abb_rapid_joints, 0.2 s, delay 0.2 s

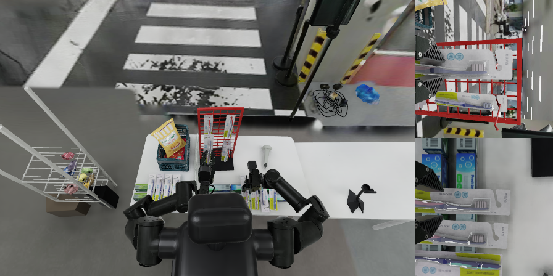R joints -33 -50 48 -99 -124 51 -71, 369 -234 106, 11 0 -99, -1 -100 0, 36. L joints -28 32 -55 -143 52 33 77, 457 21 441, 99 -10 -13, -10 -99 0, 21. Camera -89 33 1429, 54 0 -84, 1 -100 1
T_ROB_R: MoveAbsJ [-33.1,-49.8,47.9,-99.4,-124.5,51.1,-71.0], vmax, fine, tool0;
T_ROB_R: g_MoveTo 35.7;
T_ROB_L: MoveAbsJ [-28.0,32.1,-54.6,-142.7,52.1,33.4,77.3], vmax, fine, tool0;
T_ROB_L: g_MoveTo 20.7;

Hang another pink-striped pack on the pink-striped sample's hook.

T_ROB_R: MoveAbsJ [-34.3,-48.8,48.8,-97.0,-125.2,52.0,-71.6], vmax, fine, tool0;
T_ROB_R: g_MoveTo 36.6;
T_ROB_L: MoveAbsJ [-29.1,30.1,-54.1,-140.5,52.0,34.1,76.8], vmax, fine, tool0;
T_ROB_L: g_MoveTo 13.5;
